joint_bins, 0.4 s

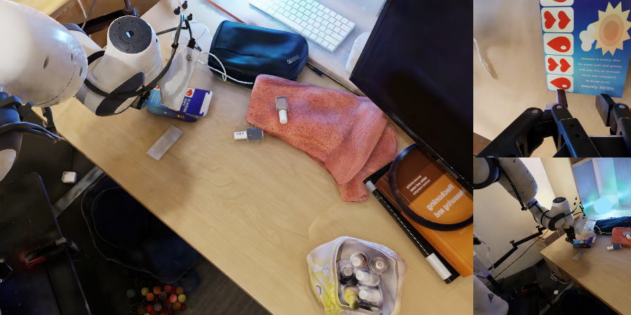R joints 0 38 28 -123 -1 168 -113, 512 336 38, 5 33 -94, -70 -66 -26, 36. Camera 423 -293 923, 20 38 -90, 89 -46 0

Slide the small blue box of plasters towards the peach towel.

134 128 121 131 132 131 143 106
